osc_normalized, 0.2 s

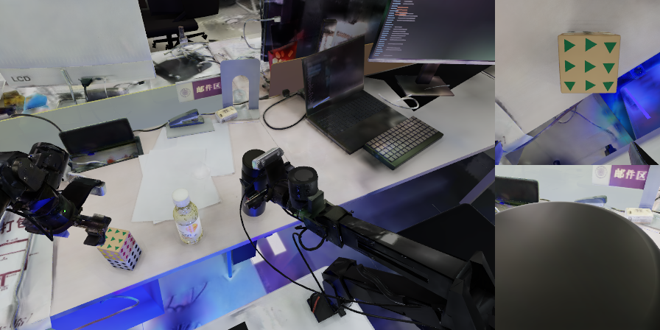R 312 -222 181, 93 25 -28, 26 -97 0, 71. L 298 188 191, 7 -5 -100, -59 -81 0, 87. Camera -109 -6 750, 60 -28 -75, -41 -91 1

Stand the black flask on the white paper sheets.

[-0.013, 0.044, -0.063, -0.006, 0.001, 0.027, 0.31, 0.000, 0.000, 0.000, 0.000, 0.000, 0.000, -1.00]
